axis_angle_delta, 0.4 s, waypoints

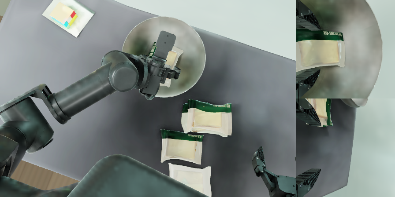R 259 -345 183, 79 12 -60, 16 -99 1, 105. L 426 79 62, 47 -1 -88, -3 -100 -1, 96. Camera 155 31 947, 15 5 -99, 34 -94 0

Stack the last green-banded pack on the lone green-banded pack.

right position: 0.0 0.0 0.0
left position: 1.0 -0.2 -2.5; rotation: -0.10 -0.05 -0.99 0.7; gripper: 8.8
